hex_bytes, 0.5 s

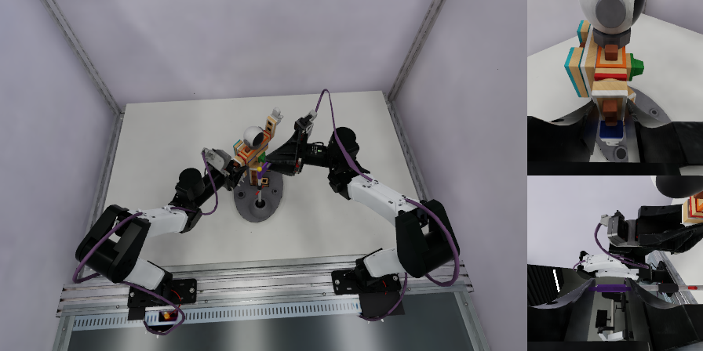R 9 682 446, -99 -4 16, -1 99 13, 43. L -83 815 517, 66 3 75, 75 0 -66, 31. Camera 974, -1 86 51, 100 1 0

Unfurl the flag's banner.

7E57FB80580C7F67FFFFF800800800800800800B64
